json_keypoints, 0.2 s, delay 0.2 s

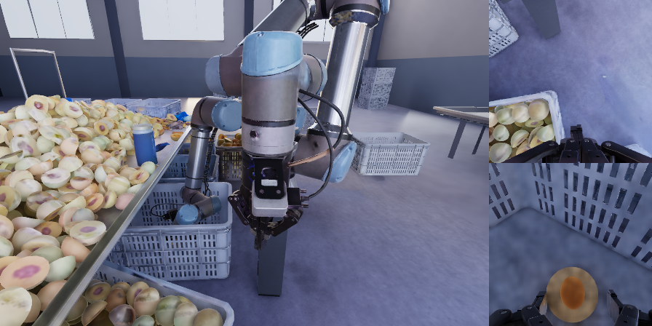R 444 103 39, 41 -45 -79, -73 -68 1, 73. L 50 656 520, 1 1 -100, -89 46 -1, 0. Camera 62 991 804, 5 -92 -38, -100 -6 1
{"right": {"points": [394.9, 156.6, 133.9, 478.1, 134.3, 38.3, 409.9, 71.1, 38.9]}, "left": {"points": [49.0, 655.4, 640.0, 41.3, 660.9, 520.0, 59.0, 651.6, 520.1]}}

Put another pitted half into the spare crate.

{"right": {"points": [359.3, 144.4, 187.4, 435.4, 108.1, 90.4, 356.4, 60.1, 90.4]}, "left": {"points": [48.8, 655.4, 640.0, 41.2, 660.9, 520.0, 58.9, 651.6, 520.1]}}
